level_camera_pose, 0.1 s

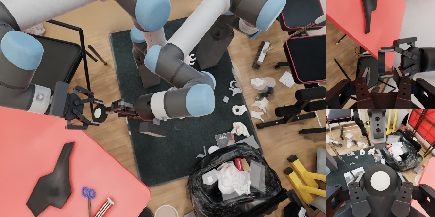R -216 654 128, 71 70 -8, -10 -2 -100, 56. L -145 621 124, -85 52 0, -52 -85 7, 45. Camera 1583, 0 98 21, 100 0 0
R446663282571570492490498400056 L464655281415552500448415507045

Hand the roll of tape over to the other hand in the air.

R446663282570571492490498400035 L462656281415552499448415506035
